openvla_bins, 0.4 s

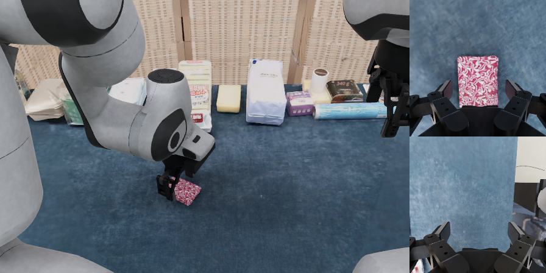R 303 -37 638, 5 72 69, -4 69 -72, 85. L -60 122 922, 4 73 69, -50 61 -62, 78. Camera 748, -4 -72 -69

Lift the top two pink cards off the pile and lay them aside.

128 128 128 128 128 128 255 128 133 133 128 128 128 234
